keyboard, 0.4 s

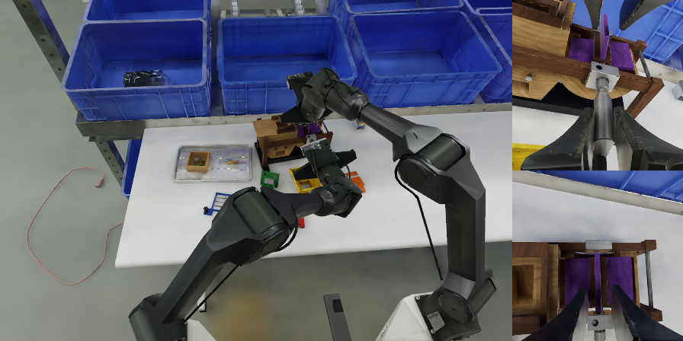R 142 574 641, 4 86 50, 96 -17 21, 17. L 166 622 564, -8 37 93, 93 -30 20, 15. Camera 733, 0 78 63, 100 0 0

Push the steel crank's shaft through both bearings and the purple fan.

L> w1 x15
